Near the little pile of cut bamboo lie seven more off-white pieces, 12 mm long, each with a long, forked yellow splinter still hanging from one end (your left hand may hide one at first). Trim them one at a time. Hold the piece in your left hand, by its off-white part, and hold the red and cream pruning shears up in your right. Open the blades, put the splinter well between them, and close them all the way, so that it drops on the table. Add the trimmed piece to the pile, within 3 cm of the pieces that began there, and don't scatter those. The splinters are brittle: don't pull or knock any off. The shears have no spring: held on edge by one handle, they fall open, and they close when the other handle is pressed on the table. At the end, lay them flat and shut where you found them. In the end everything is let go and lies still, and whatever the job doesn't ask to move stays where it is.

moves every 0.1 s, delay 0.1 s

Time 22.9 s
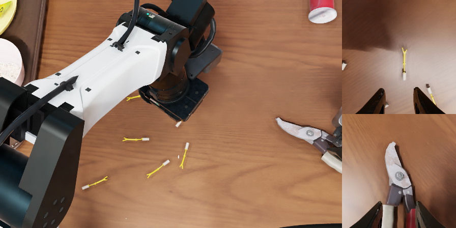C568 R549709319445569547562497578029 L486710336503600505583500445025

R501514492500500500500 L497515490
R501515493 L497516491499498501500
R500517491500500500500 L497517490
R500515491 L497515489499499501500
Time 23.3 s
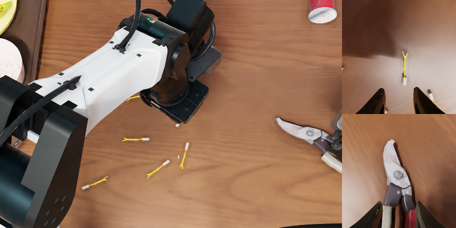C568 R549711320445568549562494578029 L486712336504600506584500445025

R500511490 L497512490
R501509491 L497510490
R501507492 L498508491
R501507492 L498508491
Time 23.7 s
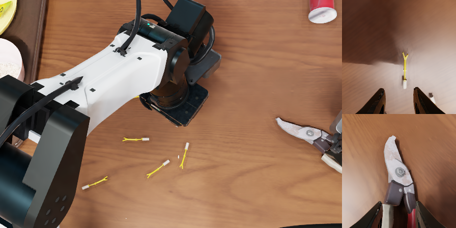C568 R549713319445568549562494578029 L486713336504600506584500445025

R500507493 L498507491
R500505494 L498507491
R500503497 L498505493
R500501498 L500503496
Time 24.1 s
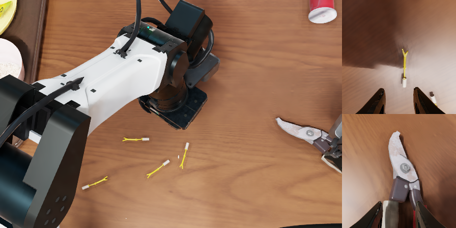C568 R549714317445569548562495578029 L485715334503600505584500446025

L501501498
hold
hold
hold
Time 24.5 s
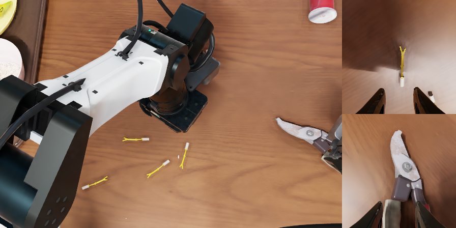C568 R549714317445569547562496579029 L485715333503600504584500446025

hold
R502504499498501500500 L499503498499500501500
R503507497496501500500 L498507497497501501500
R503510496495501500500 L498511495496501502500
R503510496495501500500 L497513495496501502500
R502507497496501500500 L498510496497501502500
R502506497497501500500 L498507497498501501500
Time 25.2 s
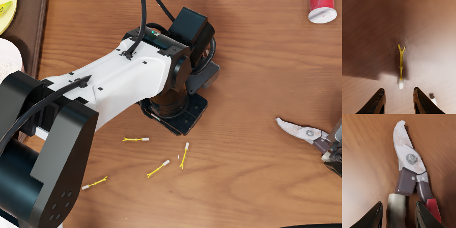C568 R549718315445571544562500578029 L485718332501600501584499446025

R501507497496501501500 L498507497498501501500
R501507497496501501500 L499506497
R501506497497501500500 L498508497497501501500
R501504498498501500500 L498508497497501502500
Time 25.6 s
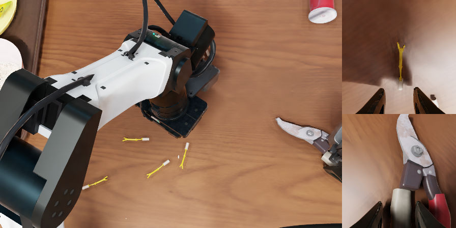C568 R549719314444572542562503578029 L485719331501600500584499446025

R501503499 L498507498497501501500
R501502499 L499504499
hold
hold
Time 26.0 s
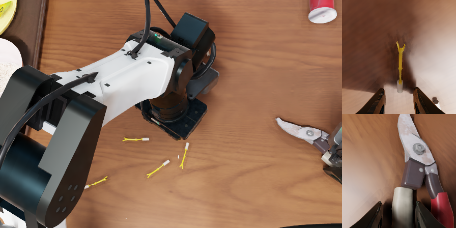C568 R549720314444572541562504578029 L484721331500600498584499446025

hold
hold
hold
hold
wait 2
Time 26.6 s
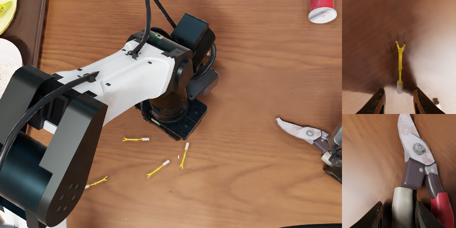C568 R549720314444572541562504578029 L484721330500600498584499445025

hold
L501500502
L501500502
hold
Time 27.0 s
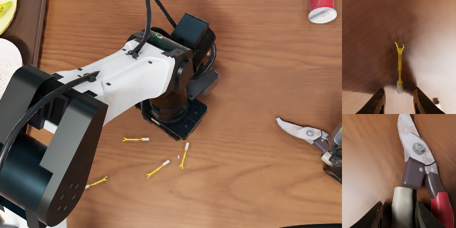C568 R549720314444572541563504578029 L484721330500600498584499445025

hold
hold
R501501500500500500471 L501500500501500500481
R501501500500500500471 L501500500501500500481
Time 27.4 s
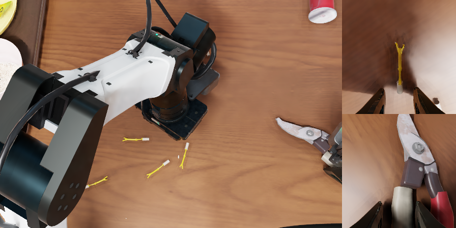C568 R550720314445572541563504578019 L484721330500600497583499445013

R500501500500500500481 L499500501501500500493
R500501500500500500481
R500501500500500500480
hold
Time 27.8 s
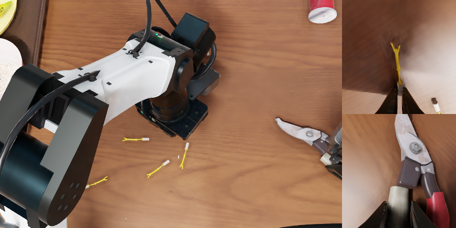C568 R550720314445572541563504578020 L484721330500600497583498445004

R500495499 L500493500
R500489499 L499486500
R500480502499503502490 L499479501
R499473507499507505490 L500472503
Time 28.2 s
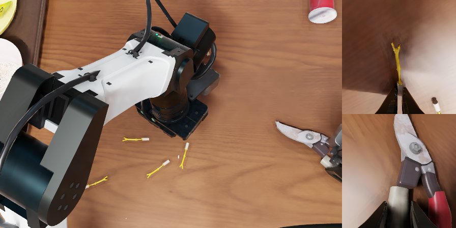C568 R549720311444574538563508577020 L483721329499600495584499445004

R497467514499512509490 L504466507504504498500
R495462520499516513490 L506463509506507497500
R491459524499518515490 L506465511506511496500
R487458525498519517490 L505467511505513496500
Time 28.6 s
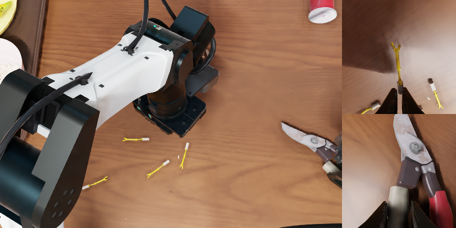C568 R549716309445574540574520565020 L484715329498600496581499441004

R483459527498519519490 L507472516505515496500
R479460527497518520490 L510476520505516496500
R477462527497518520490 L510480523505516496500
R475464526496518520490 L509486522504516497500
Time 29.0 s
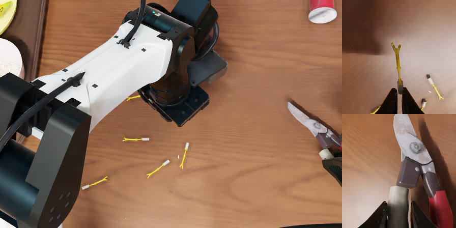C568 R545711312443568545581537546020 L487708335501600501571500429004

R475465526495518521490 L507493521502516499500
R476468523494518521490 L505496520501516499500
R476470522493518521490 L505496521501516499500
R476473520492518521490 L505495521501515499500
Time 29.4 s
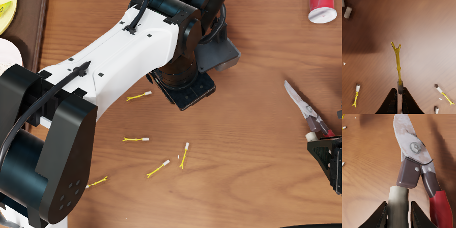C568 R538706317440561552580553528020 L489708341502600503559501419004

R476476519491517521490 L506495521502515499500
R476478518490517521490 L507496521502516498500
R476478517490517521490 L506495521502516499500
R477477518490517522490 L506495521501516499500
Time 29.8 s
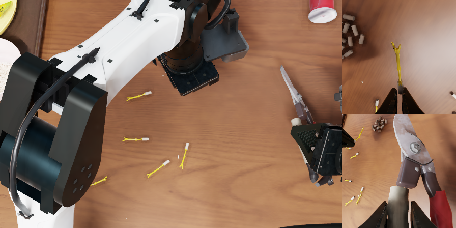C568 R530704320439556556571570508020 L492708347503600505546503411004

R477477519490516522490 L506496520501515499500
R477477519490516522490 L507496520502515498500
R475476519491515522490 L507496520502515498500
R475473521492515523490 L508496519501516498500
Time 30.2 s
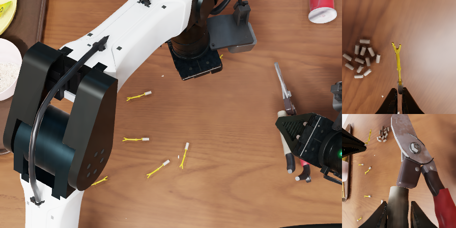C568 R524702323438551559556582488020 L494708353503600507532505405004

R474474522492515523490 L511497518501516498500
R474474523493515522490 L512498516501515498500
R479474521497511518490 L510498510500511498500
R481475521499510516490 L511498506500509498500
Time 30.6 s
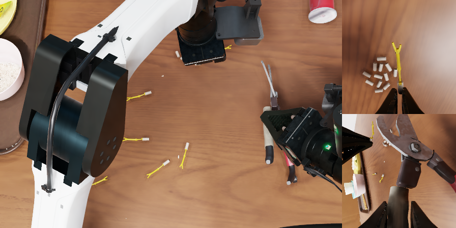C568 R517702325437547561537588470020 L497708358504600508518507402004

R482477519500508515490 L512497503500508498500
R481479517501507514490 L512497503500507498500
R482480516501506513490 L512498502500507498500
R484482514501506514490 L513498500499505498500
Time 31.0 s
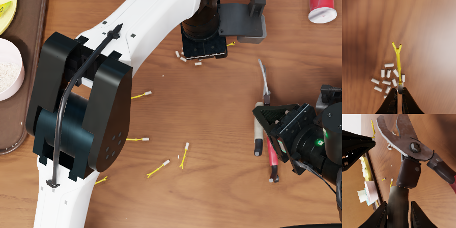C568 R514702327437544564524590463020 L498709360505599509513509401004

R485483513500507515490 L513498498499504498500
R486486511499507515490 L513498498499502498500
R489488508498506512490 L511498498
R491487507500504508490 L509497498
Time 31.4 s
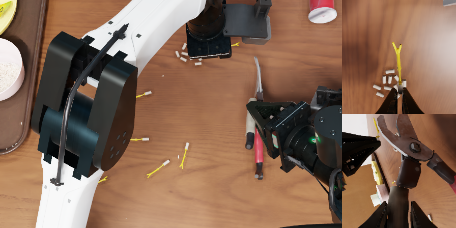C568 R511702329437539567510590458020 L500709360505599509510509401004

R493485506502502506490 L508497498
R492483506505500504490 L507497498
R492483506506500503490 L507497498
R492483506506499503490 L507497498
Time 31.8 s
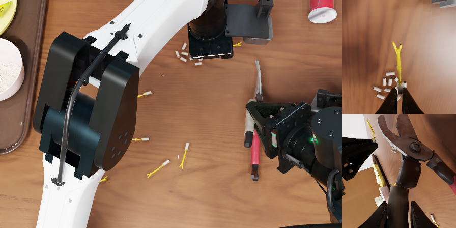C568 R511702329437538568507589456020 L501709360505599509510509401004

R493485505505499502490 L506497498
R495487506504500502490 L504498498
R495487506504500502490 L502499499
R496488506504500502490 L501499499
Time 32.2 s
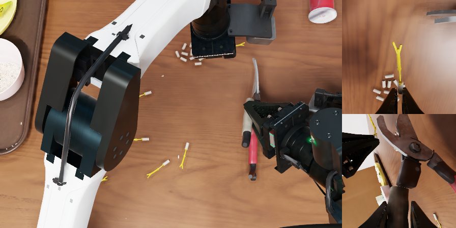C568 R510702329437537568507590457020 L502708360506599508509508401004

R497489505504500502490 L501500500
R499492503
R500495501
R500497501
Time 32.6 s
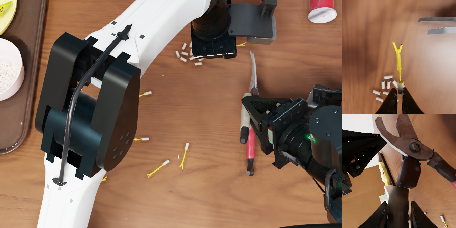C568 R509700330436535569505591459020 L502708360507599508509507401004

R500498501
hold
hold
R501501501503499497490 L502501500
R503502502505498493490 L504502500
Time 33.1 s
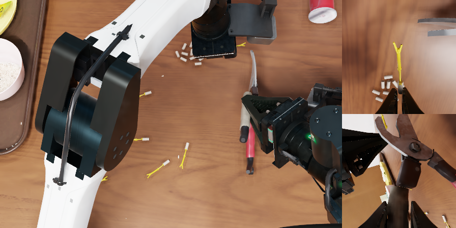C568 R509699330436534569505592460020 L502708360507599508510507401004

R503504502506497491490 L506503500
R503505501507496491490 L506503500
R503506500506496491490 L504502500
R503507500505497491490 L502500501
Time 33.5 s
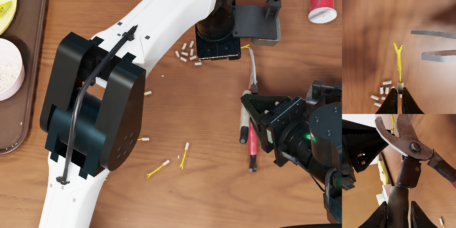C568 R509699331436534569513593466020 L504710359507600508509507401004

R503507500503498493490
R503507500502499495490
R503506500501499497490
R503507500
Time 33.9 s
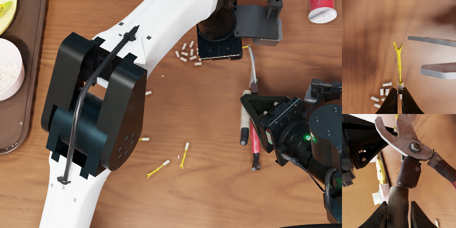C568 R509699331436534569517594469020 L504709359507599508510507401004

R503507500
R503507499
R502507499
R502506498
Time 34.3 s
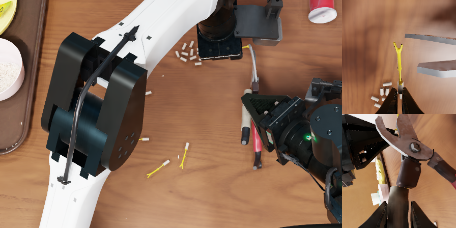C568 R510700331436534569518594471020 L504709359507599508510507401004

R501505499
R501503498
R500502498
R500501498
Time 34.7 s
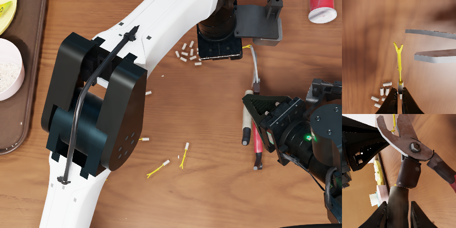C568 R510701331437535569518593470020 L504709359506599508510507401004

R500501498
R500501498
R500501498
R500501498
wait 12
L502500498499501498500
L505499497498501497500
L509499495497501494500
L512499493496502492500
L511499493496502493500
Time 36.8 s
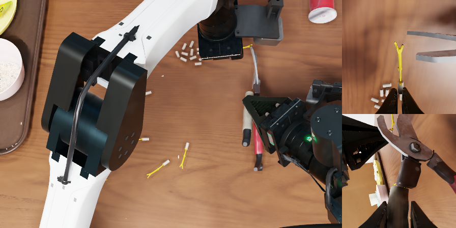C568 R510701331437535569519593469020 L506709359509599507509506401004

L510499493496501493500
L511498493496501493500
L511498492496502493500
L512498492495502492500
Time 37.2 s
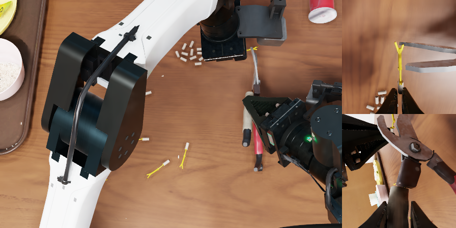C568 R510701331437535569518593469020 L508709357514599504509502400004

L512498492495502492500
L510498494496501494500
L507499495497501496500
L504499496498501497500
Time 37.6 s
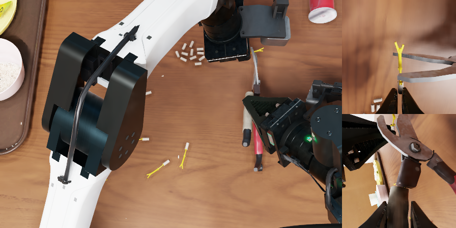C568 R510701331437535569518593469020 L510708356518598501508500400004

L503499496498501497500
L503499496498501497500
L503500496
L502500497
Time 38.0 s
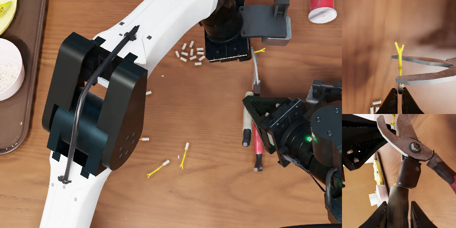C568 R510701331437535569518593469020 L511708356520598500508498400004

L500500497
hold
hold
L498501499
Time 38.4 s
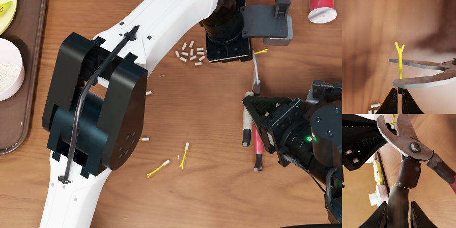C568 R510701331437535569518593469020 L512708355521598499508497400004

L498501499
L498501499
L498501499
hold
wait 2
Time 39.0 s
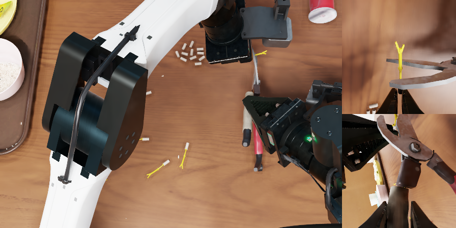C568 R510701331437535569518593469020 L511709355521598498507497400004

hold
R501501501501500498490
R501503501502499496490
R502506501506497491490
R503507502509495487490
R505510502512493483490
R507512503514493481490
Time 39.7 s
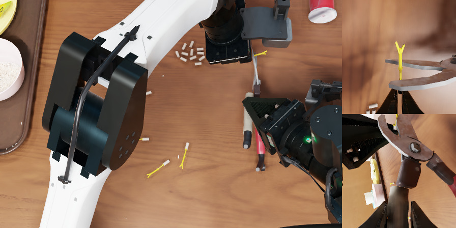C568 R511702330437537568527593474020 L511709355521598498507497400004

R508512505516492479490
R509513505516492478490
R510519504512493479490
R511524503508494481490
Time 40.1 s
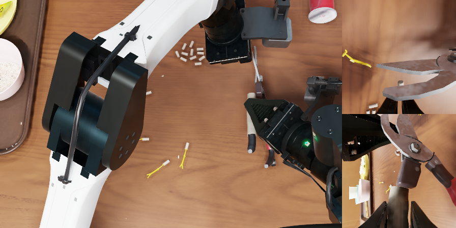C568 R513704331438538568544589491020 L511709355521598498507497400004

R510527501505495483490
R508526500503495486490
R506523499502496488490
R505518500501497491490
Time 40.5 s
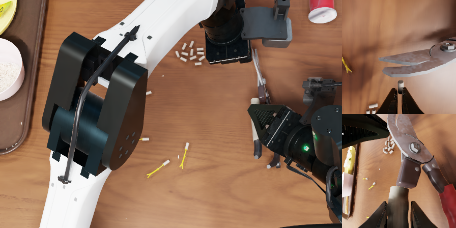C568 R515710330440544567556583496020 L511709355521598498507497400004

R504516500501497492490
R505516499501497492490
R505518499501497491490
R505518499501497491490
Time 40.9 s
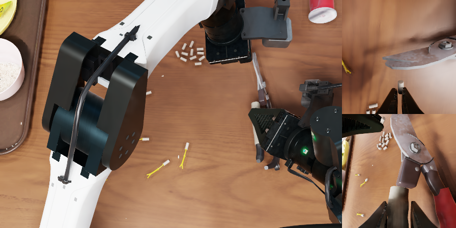C568 R516712330440546566560580499020 L511709355521598498507497400004

R505518499500497492490
R505516499499498493490
R505514500499499495490
R504513500498500496490
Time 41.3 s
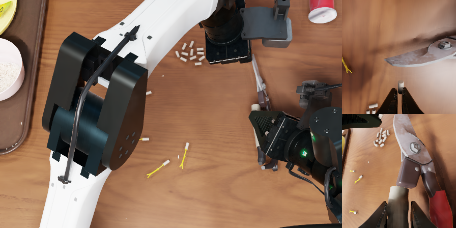C568 R516713330440547565564577503020 L511709355521598498507497400004

R504513500498500497490
R504513500498500497490
R504513500498500497490
R503511500498500497490
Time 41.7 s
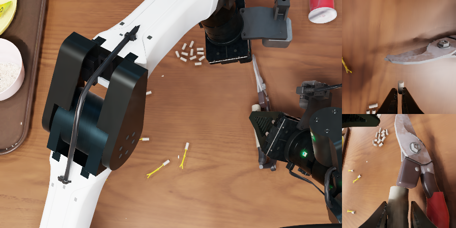C568 R516714330440547565564577504020 L511709355521598498507497400004

R503510499497501497490
R504510498497501498490
R504509497496501498490
R504509497496501498490
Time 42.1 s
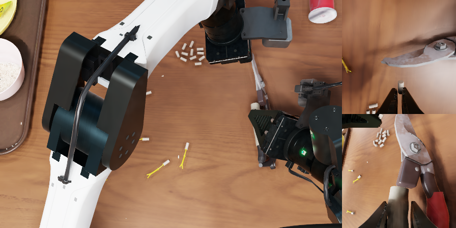C568 R516714331440546565564576505020 L511709355521598498507497400004

R503508497497501498490
R504508497497501499490
R504508496497501499490
R501503496497502501490 L493498500500498501500
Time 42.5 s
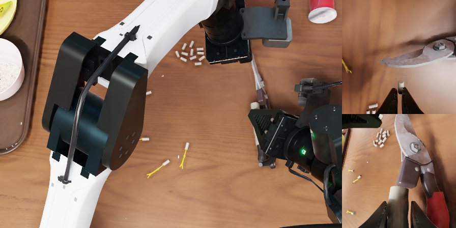C568 R516714331440546565564577505020 L511709355521598498507497400004

R498497496497502503490 L486497499499495502500
R497490498496504507490 L479497499498488503500
R496484500496506510490 L472497501497481504500
R496477501496507513490 L468499502496476506500
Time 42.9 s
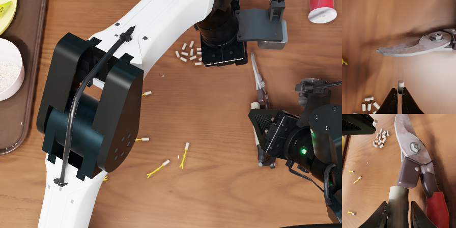C568 R516714331440547565563578502020 L508708354519598498512496401004

R495471503497507515490 L467501502495473506500
R493469503496509518490 L467504500495472507500
R491468503494509521490 L467505499495472507500
R491468502492510522490 L468508499496472507500
